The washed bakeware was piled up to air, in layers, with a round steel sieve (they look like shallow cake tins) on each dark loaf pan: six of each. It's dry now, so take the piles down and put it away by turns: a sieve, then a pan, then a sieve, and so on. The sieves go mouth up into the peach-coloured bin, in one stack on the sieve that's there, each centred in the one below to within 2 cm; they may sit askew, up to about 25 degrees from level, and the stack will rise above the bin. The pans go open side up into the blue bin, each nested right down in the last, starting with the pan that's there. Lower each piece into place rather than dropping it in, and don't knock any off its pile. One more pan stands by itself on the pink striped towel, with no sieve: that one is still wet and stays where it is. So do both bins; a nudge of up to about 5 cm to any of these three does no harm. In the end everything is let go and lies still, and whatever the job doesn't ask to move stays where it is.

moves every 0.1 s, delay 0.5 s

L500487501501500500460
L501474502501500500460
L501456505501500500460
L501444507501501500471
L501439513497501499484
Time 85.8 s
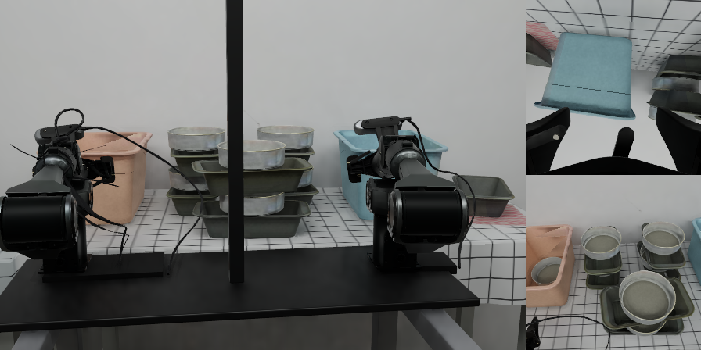C513 R563568559507534594401515502100 L407571553485535593402510480100

L501438518494501498500
L500443526490501498500
L501448531488502498500
L504452533488504499500
L508452533489506500500
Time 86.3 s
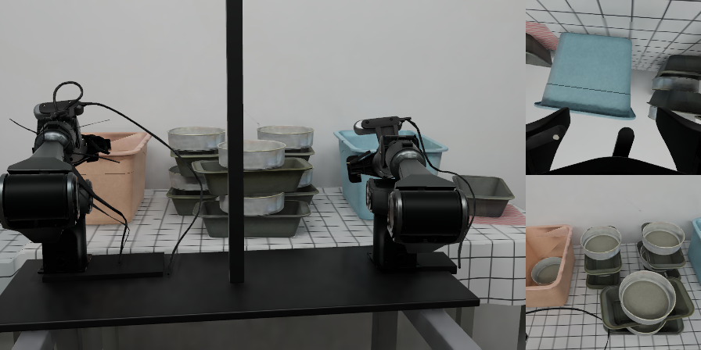C513 R563568559507534594401515502100 L407554556485534593402510481036

L517455531490512502500
L525458529491516503500
L534470521493521505500
L541480514494523505500
L543491506495524506500
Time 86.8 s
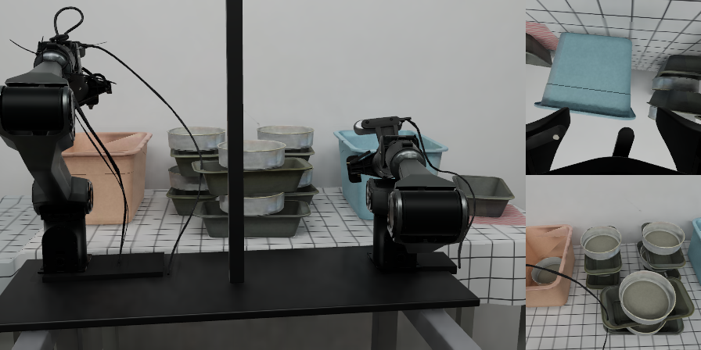C513 R563568559507534594401515502100 L407532566488546588402509482035

L544497501496525505500
L545503497496525505500
L547506494496525504500
L547509492497525504500
L547510490497525504500
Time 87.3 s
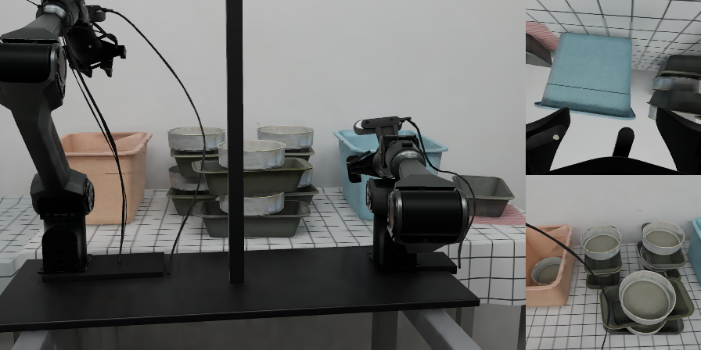C513 R563568559507534594401515502100 L417518576505554584400502505035

L549513488497526503500
L550517486495525503500
L551520484494525502500
L551522482494525502500
L553524481494525502500
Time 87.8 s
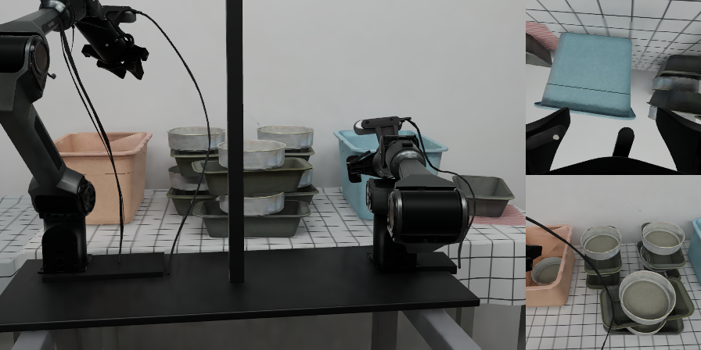C513 R563568559507534594401515502100 L435520574529560575408495539035

L554524479494525502500
L557525478494524502500
L559526477494524503500
L561527475495523503500
L561527474495522503500
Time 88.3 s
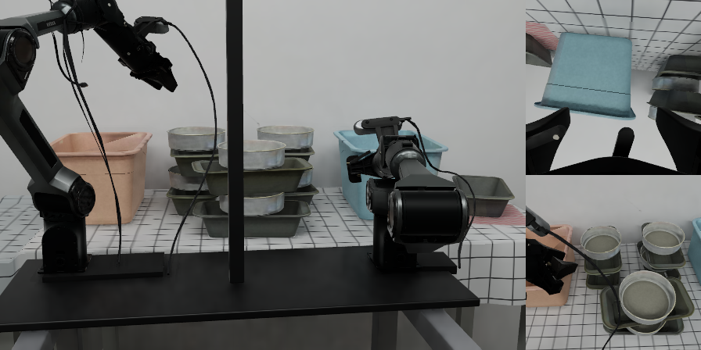C513 R563568559507534594401515502100 L455527569549566557428495569035

L558523476497519502500
L554520478498517501500
L547516480499514501500
L542513482500512500500
L528507488500507499500
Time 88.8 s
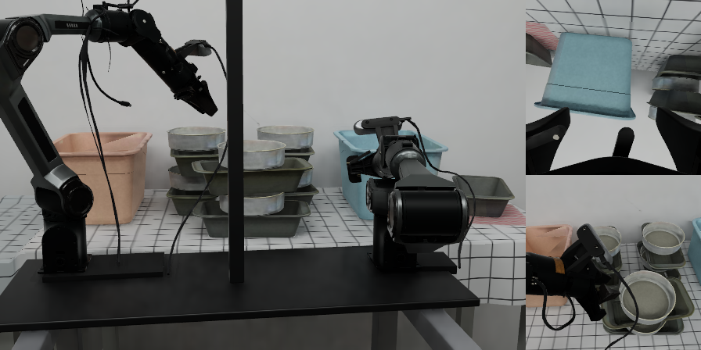C513 R563568559507534594401515502100 L480541559561574528459499591035

L516501494500503499500
L508497498
L506496499
L504498499
L504499498
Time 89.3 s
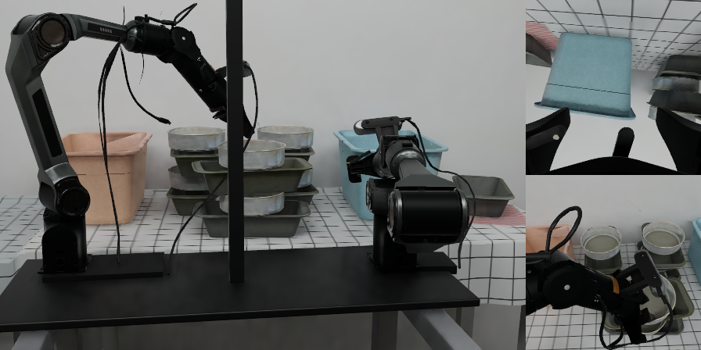C513 R563568559507534594401515502100 L496549552562577515476500597035

L503498499
L503499499
L502499500
hold
hold
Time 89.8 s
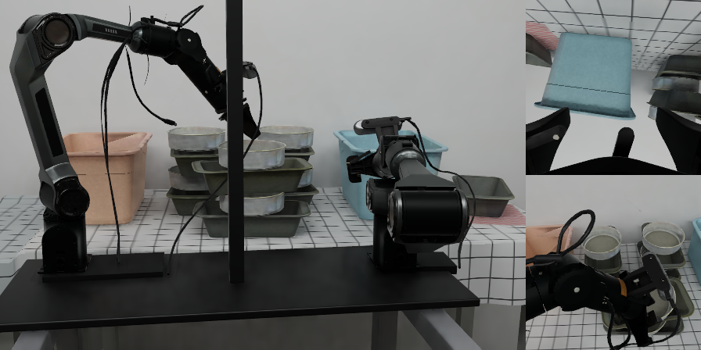C513 R563568559507534594401515502100 L499549552562577514478500598035

hold
R500487501501500500460 L504511501500500501500
R500475503501500500460 L509522502499500503500
R500457505501500500460 L510530501499500504500
R500446507501500500477 L508534500499500505500
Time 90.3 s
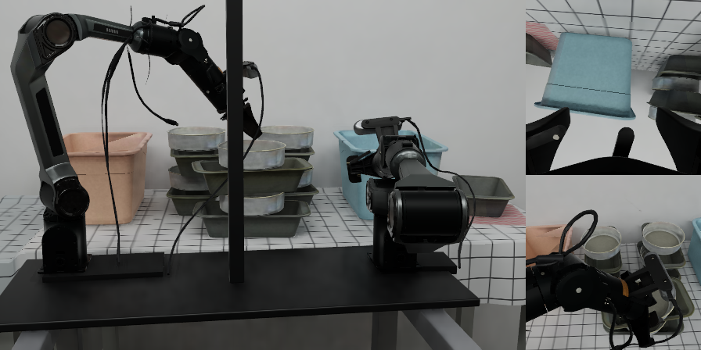C513 R563568559507534594401515502100 L499549551563577514478500598035

R501441513498500500490 L505529500499501505485
R501440518494500501500 L503523501500501504485
R502445526490500501500 L500515501501501503472
R502450531488500501500 L498509500501501502478
R499455534487498499500 L497505499501501502493
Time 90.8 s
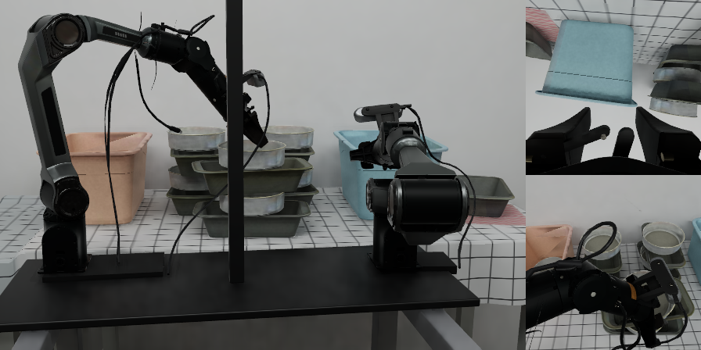C513 R563559560507532594401515503048 L503554552561578513478501598035

R496457534488496498500 L496505499
R489461531488491495500 L496505499
R483466528488487493500 L496505499
R475479519489482491500 L496497499
R470490511490480491500 L496488499501500502496
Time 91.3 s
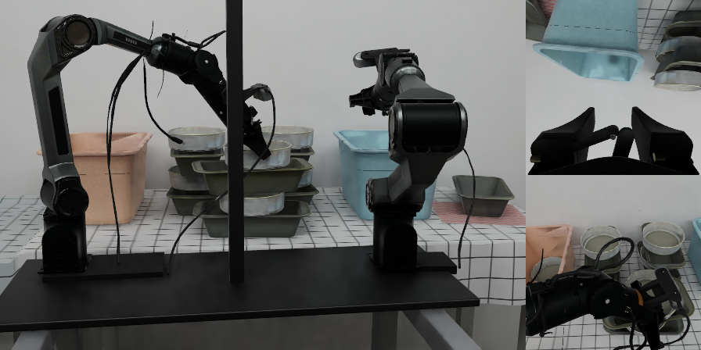C513 R563535569506542591401514501042 L505560553559579513478501597005

R468501503492479490500 L494473501502499501496
R468506499492478490500 L492459502503498500496
R468510496493478490500 L480450512503495498496
R468513493494478491500 L468448521502491498496
R467516491495478492500 L454457530501488498496
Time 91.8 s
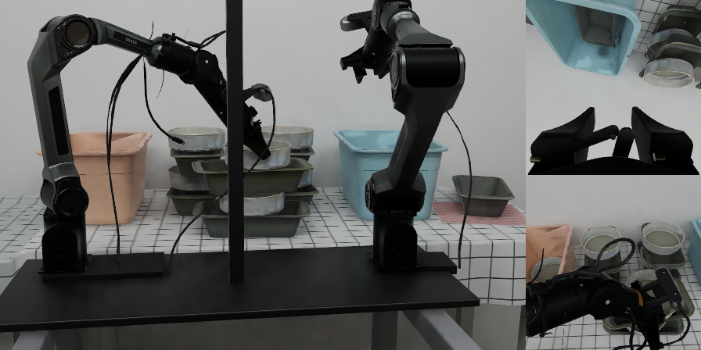C513 R557520580497555584404521483042 L504560552559580513478500598005

R467518490495478492500 L447465535501486498496
R467523488494477492500 L443474536502485497496
R468525487494477492500 L444477535502486497496
R468527485494477492500 L444482534502486497496
R467527484494477492500 L443487533502486497496
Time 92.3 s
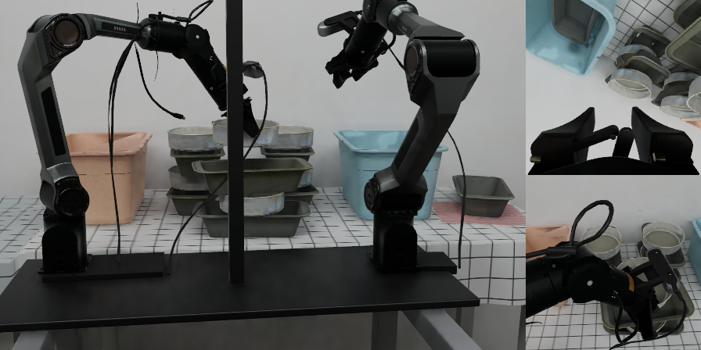C513 R544523577481563575417531453042 L497548556556581517472499596005

R468527483494477493500 L443490533503486498496
R468528483494477493500 L444492533503486498496
R468529482494476493500 L445494533503487498496
R467529481495476493500 L445496533502487498496
R467528480495477494500 L446499533501489498496
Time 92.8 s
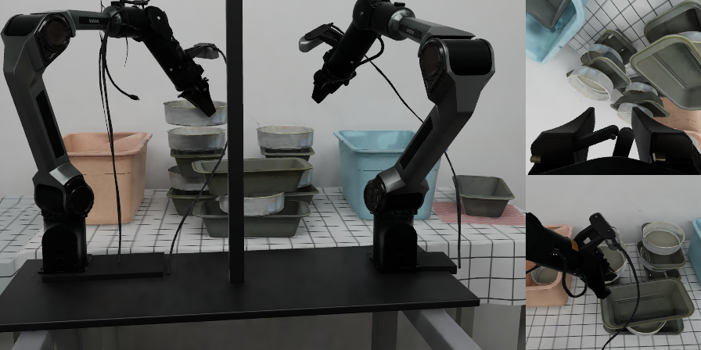C513 R531532570464570561443536426042 L470540573550580532449498586005

R467528481496477494500 L447504535500490498496
R467527482496478495500 L450506536499492497496
R467527482497478495500 L452508536499494496496
R469525483497479496500 L459510532498497495496
R471524483497481496500 L464511530498499495496
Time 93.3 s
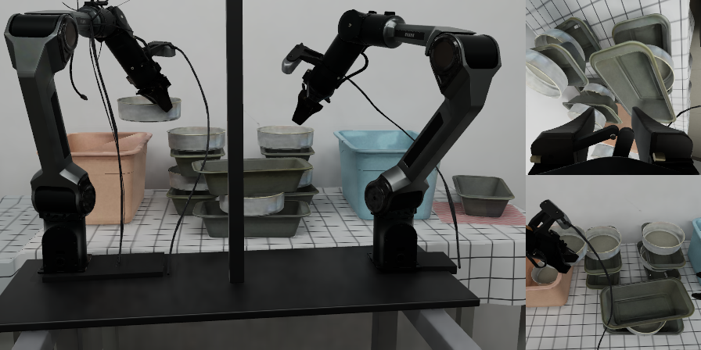C513 R519543561455578542475534409042 L445540587542579544431497573005

R474522485498483496500 L472510525498501494496
R477519487498485497500 L477510522498502493496
R485512492499491498500 L487503514500502495496
R491507497500496500500 L495497507501502497496
R495503499 L500492503502502498496
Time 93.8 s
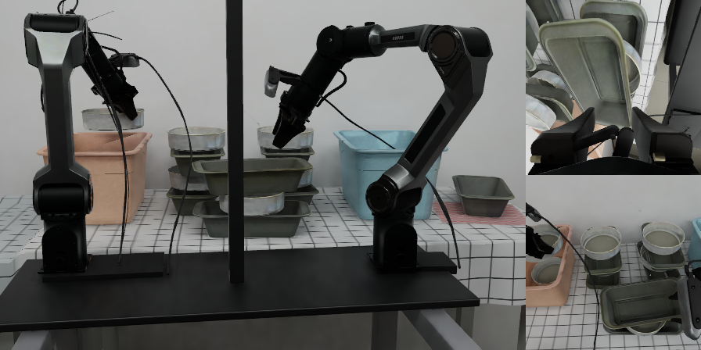C513 R508553554451584525505531405042 L425546599540580544424502565005

R497503501 L502490502503502498496
R498502500 L502491502503501498496
R498502500 L502492501502501498496
R498502500 L501493501
L500495501
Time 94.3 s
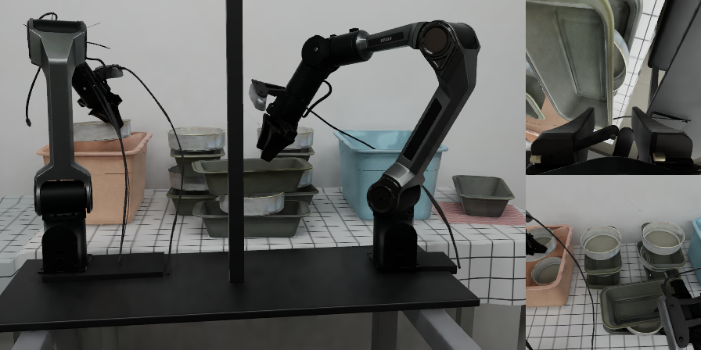C513 R502558550451586516520529406042 L417552606544580541425509565005

L500497500
hold
hold
hold
R498510503500500498500 L499513500498500498496
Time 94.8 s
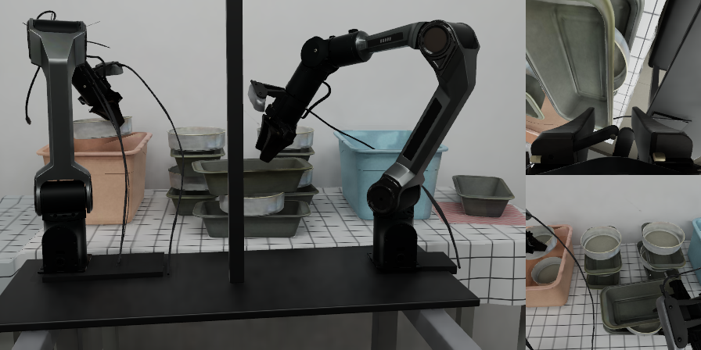C513 R502558550451586516520529407042 L417550606546579542425509566005

R496521506500501496500 L498527499496500497496
R494527508500501496500 L497545499493500494496
R495527509501502496500 L495557499491500493496
R496521508502501496485 L495556501492499494496
R497516507503501497485 L495552501493499495496
R499509505502500498466 L496544502495499496496
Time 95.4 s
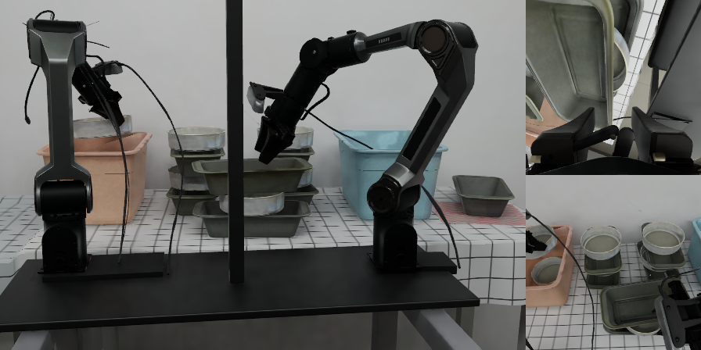C513 R501560550452586515520528406042 L418551606547578541426510567005

R501504504502499499472 L497539502496500497496
R502502502501499499488 L498525501
R502502501500499498491 L500514499
R502502500500499499491 L500507498
R502502500500499499491 L500505498
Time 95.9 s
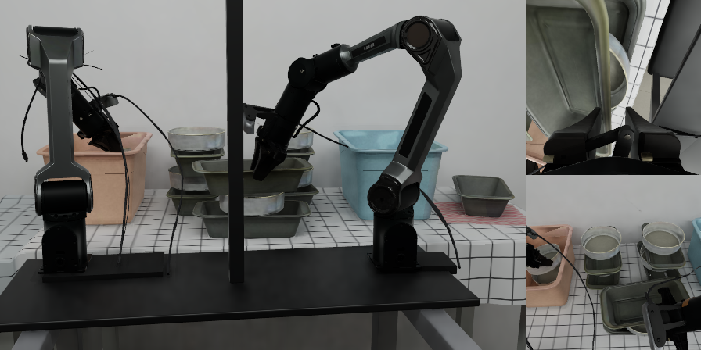C513 R498570552456588516519527406020 L416570605554577533428523565005

R502493500501499499491 L500505498
R502484500 L500505498
R502468501502501499491 L500509498
R502453502504501500491 L499512499
R504437512506506502491 L497511503500499500496
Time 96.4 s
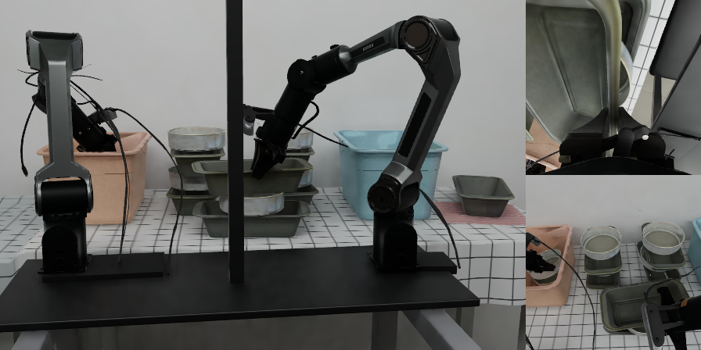C513 R498570553456588517520529406009 L415577606556577532428525565005

R507427521508511504491 L496509507501500500496
R512433530508517504491 L495508508502500501496
R516442535507522504491 L494507508503500502496
R518455539506525504491 L497504505507500506496
R518463540505526504491 L501502502511500510496
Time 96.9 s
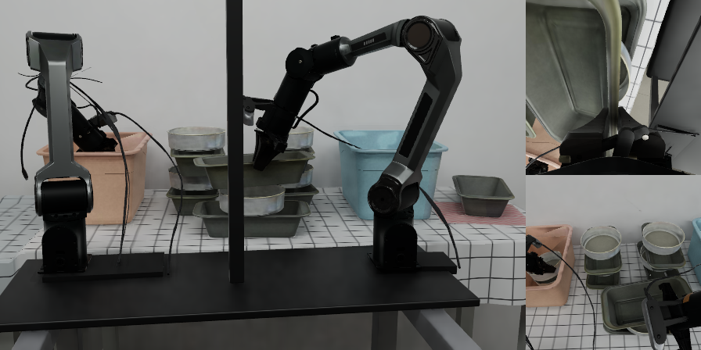C513 R499561553459590518519527406009 L415580606556577531428526564005

R517471539504526504491 L503503500512500512496
R517473538504526505491 L503503501512501512496
R518475538504526505491 L502503502510501509496
R518476538505525506491 L502503502508501507496
R518477538505525506491 L503503502506501505496
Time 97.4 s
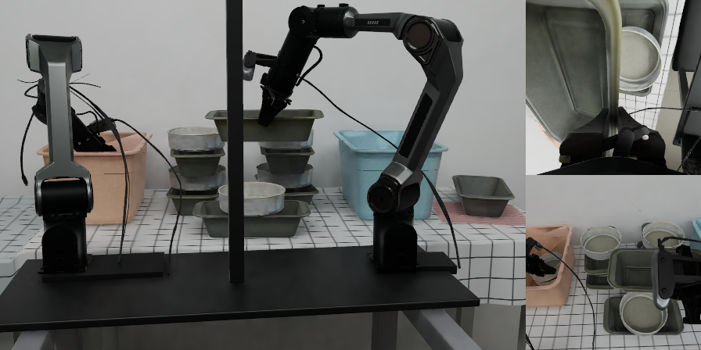C513 R502543564463587532495533406009 L414584607553577534427522565005

R518478537506525506491 L503503501506501505496
R518478537506526506491 L506501498505501504496
R519478537507526506491 L509499496504501503496
R520478538507525507491 L506500496501500501496
R521478538508525507491 L503503497
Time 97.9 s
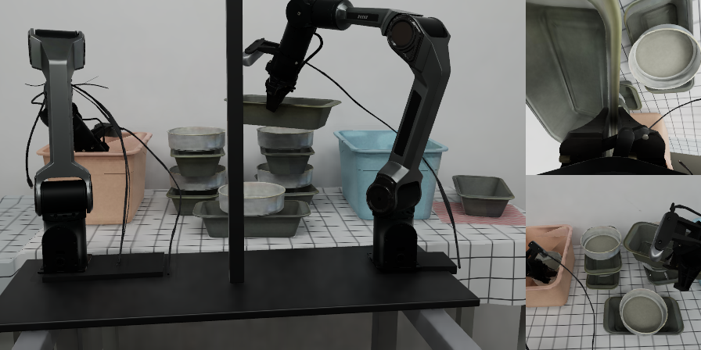C513 R507537580474585546459533415009 L413588607542579544425503566005

R520478537509525508491 L501502498
R520477537509525508491
R520476537510524509491
R520476537511524509491 L502500499
R520476535512523509491 L502500499
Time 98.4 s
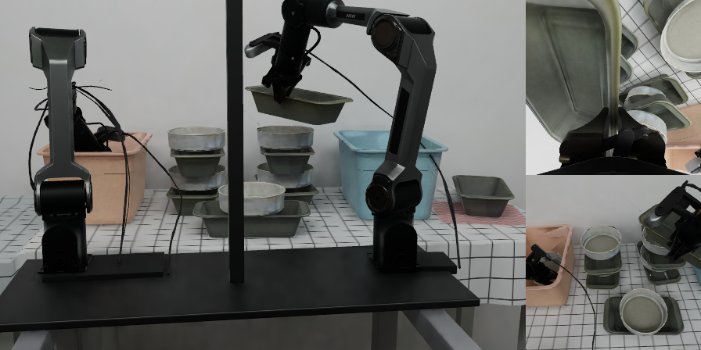C513 R512534593485583555433532433009 L414589606539579547425498566005

R519475534513522510491
R517475532513519510491
R515474529513517510491
R513475525512514509491
R512475522512512509491
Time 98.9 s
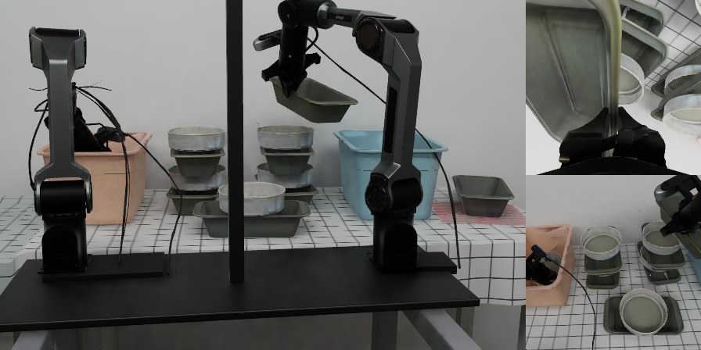C513 R517531609499578563410527465009 L415589606539579547425498566005

R509477515510507506491
R507479509508504503491
R505480505507501501491
R505480505507501500491
R505480504506500500491
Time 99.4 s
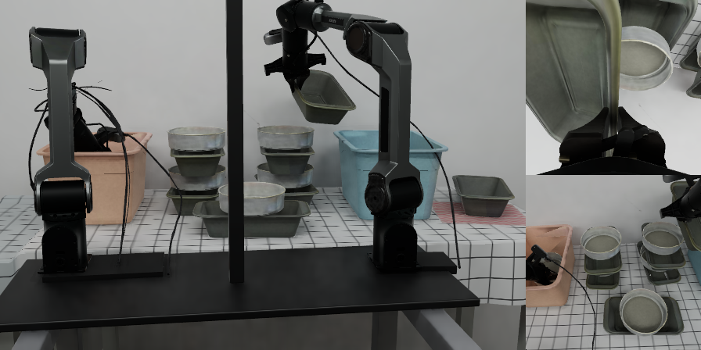C513 R521529619505573568402518488009 L415590606539579547425498566005

R505480504506500500491
R504484503505500501491
R503488502504500500491
R502492500
R502494499
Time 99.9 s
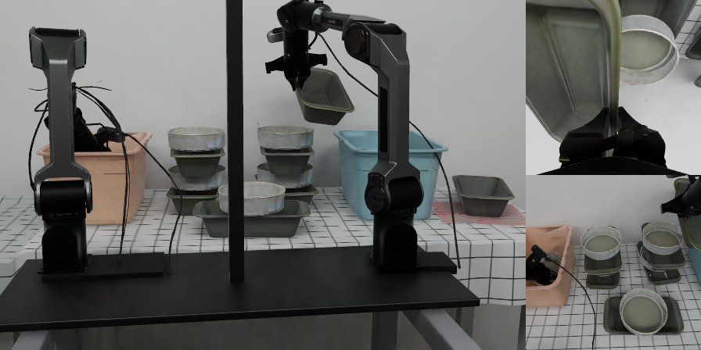C513 R522528621506571570401515493009 L415590606539579547425498566005

R500496499
hold
hold
hold
hold
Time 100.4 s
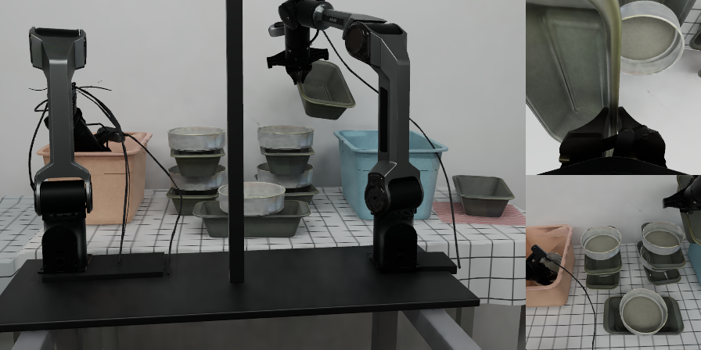C513 R523525622507568573401516494009 L415590606539579547425498566005

R511510495495502499491 L501500500499500500516
R522518490491504498491 L501500500499500500516
R537525486487506497491 L499491498500500500510
R546531484484508496491 L497482497
R554534485483508497491 L494470496500499499500
R557535485483508497491 L493463496499498499500
R556541491483505497491 L494456495498495498500
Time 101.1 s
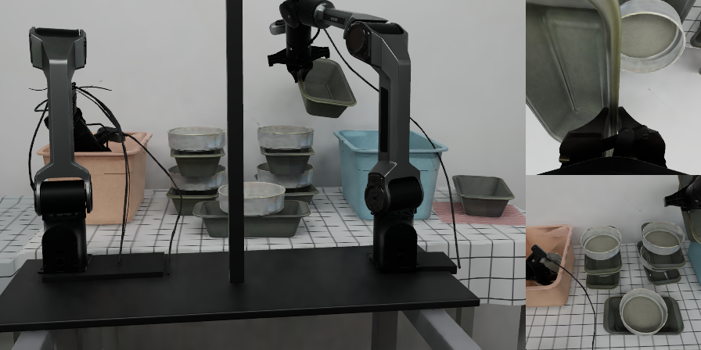C513 R524524622507568573401516495009 L415590606539579546425498566014

R552546497482502497491 L497453494497494497500
R542550502483497499491 L505449490496495498500
R533554506484493501491 L511446486496496500500
R522554507487492506491 L523450479496498502516
R516553508490493509491 L535455474496500504516
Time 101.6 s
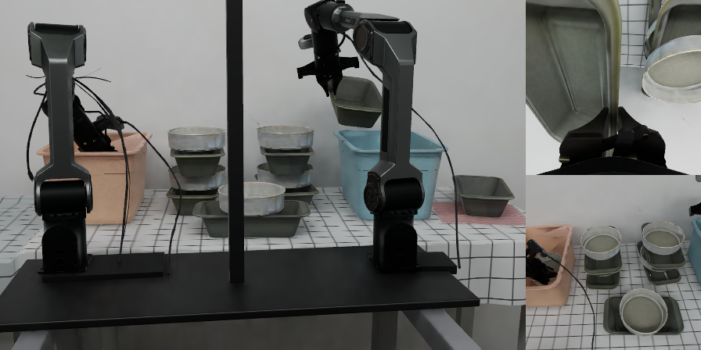C513 R545534619518579559402520502009 L415580604541579545426500567019

R509547507493497512491 L545468471496502504507
R506543505495500514491 L549478470497504504500
R503539503496501514491 L552491470498505503500
R502537501496502514491 L554499471499506503500
R501536500497502513491 L554508471499507502500
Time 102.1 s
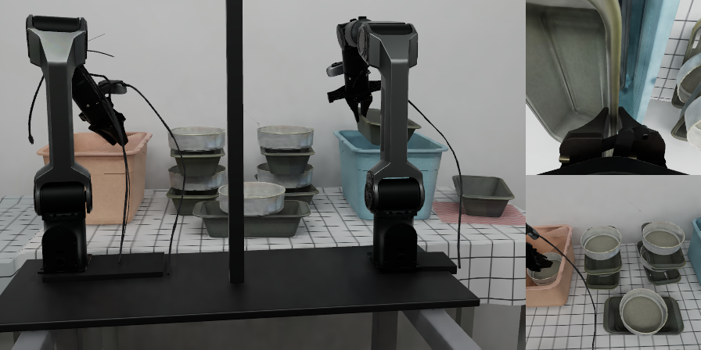C513 R562550621516588545402521494009 L420559598539581543423503564031

R501534499497501512491 L554512473501508502500
R500532499498501510491 L553515475502509500500
R500530498498501510491 L553517475503509499500
R500528498498501509491 L553519475504510497500
R500526498498501509491 L554520475504510496500
